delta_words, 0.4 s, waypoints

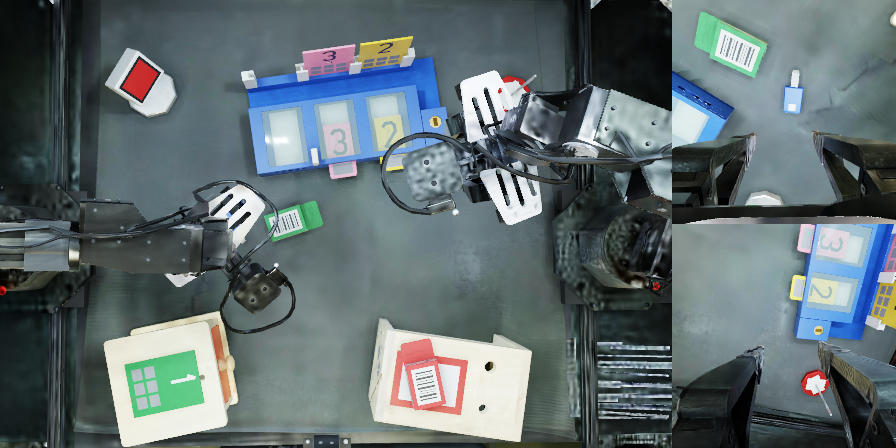R 157 606 103, -23 97 2, -32 -10 94, 42. L -151 737 40, -4 99 14, -73 7 -68, 47. Camera 853, 2 100 5, 100 -2 0

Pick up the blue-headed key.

R left 4 up 6 near 3 tipaway 3 ccw 11 tipleft 1 close 1 L left 2 down 33 near 2 tipaway 1 cw 3 tipleft 5 close 1
